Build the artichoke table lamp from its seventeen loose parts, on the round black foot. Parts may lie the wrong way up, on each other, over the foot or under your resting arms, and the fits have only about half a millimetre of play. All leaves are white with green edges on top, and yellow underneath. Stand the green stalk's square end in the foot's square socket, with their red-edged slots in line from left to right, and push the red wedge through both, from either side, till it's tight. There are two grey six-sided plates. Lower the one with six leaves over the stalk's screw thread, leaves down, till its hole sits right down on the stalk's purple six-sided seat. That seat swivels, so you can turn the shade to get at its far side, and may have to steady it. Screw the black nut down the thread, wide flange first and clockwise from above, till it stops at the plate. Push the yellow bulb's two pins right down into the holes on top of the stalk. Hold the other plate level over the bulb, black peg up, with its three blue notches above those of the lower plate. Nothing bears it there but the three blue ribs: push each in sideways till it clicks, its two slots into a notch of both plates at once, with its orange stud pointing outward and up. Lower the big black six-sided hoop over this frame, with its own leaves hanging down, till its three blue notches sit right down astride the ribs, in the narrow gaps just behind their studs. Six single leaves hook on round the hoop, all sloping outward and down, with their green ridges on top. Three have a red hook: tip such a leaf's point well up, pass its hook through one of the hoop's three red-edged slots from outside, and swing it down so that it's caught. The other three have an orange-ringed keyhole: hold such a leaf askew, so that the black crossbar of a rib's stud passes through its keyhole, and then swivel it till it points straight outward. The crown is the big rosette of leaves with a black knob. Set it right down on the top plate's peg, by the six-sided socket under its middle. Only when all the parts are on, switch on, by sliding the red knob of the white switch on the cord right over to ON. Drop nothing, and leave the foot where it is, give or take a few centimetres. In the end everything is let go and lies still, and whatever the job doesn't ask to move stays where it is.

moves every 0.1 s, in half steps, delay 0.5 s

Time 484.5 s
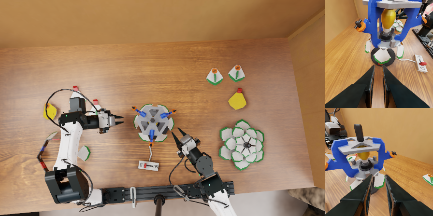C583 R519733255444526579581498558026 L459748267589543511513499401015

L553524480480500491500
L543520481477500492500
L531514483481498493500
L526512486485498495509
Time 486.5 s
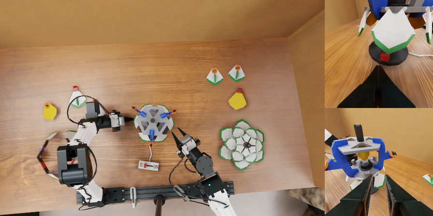C583 R519733255444526579581498558026 L468771270593534514515501401000

L506504489
L505502493
L503500497
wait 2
L510500497
L518500496499500502500
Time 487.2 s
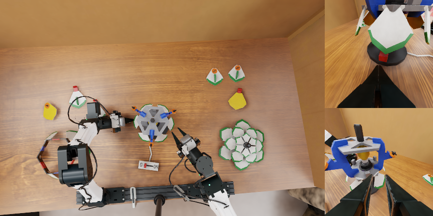C583 R519733255444526579581498558026 L469771269593534513514500401000

L525496494
L525492494
L520490498
L515492499495496502500
L511494500497496503500
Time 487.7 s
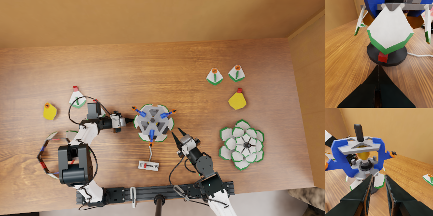C583 R519733255444526579581498558026 L470772268593534513514501401000

L513496498496498505500
L515496499497500503500
L518494498497502501500
L519492494498504499500
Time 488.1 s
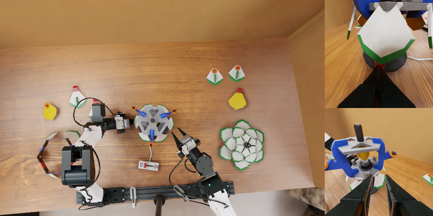C583 R519733255444526579581498558026 L474771267594533513513501401000

L520490492500506500500
L522488486501508498500
L523488483501508498500
L523490483503508499500
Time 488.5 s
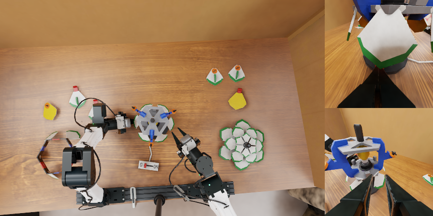C583 R519733255444526579581498558026 L475771268593533513515499401000

L524492481501508498500
L524490485501508496500
L524490487501508496500
L524490487501510496500
L524490487501510496500
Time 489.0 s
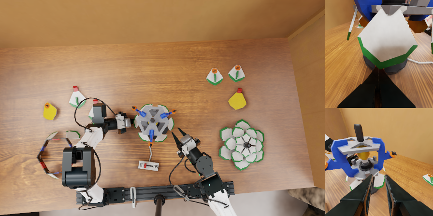C583 R519733255444526579581498558026 L475771267593533514515498401000

L525490490501510496500
L525488490501510496500
L525488490501510496500
L525488490501510496500
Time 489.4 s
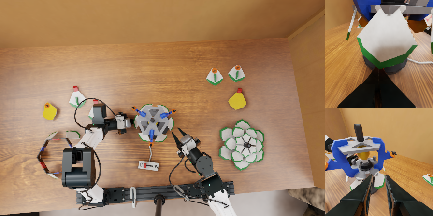C583 R519733255444526579581498558026 L475771267593533514515498401000

L524488491503508497500
L524488491503508497500
L523490489501510496500
L524490487501510496500
L525488490501510496500
L506492494501506498500
L492496497501504498500
L482498502504502499500
L478496514509500499500
L477496517511500500500
L471496522508498501500
L471498522508498501500
L473500522510500501500
L473502522508500501500
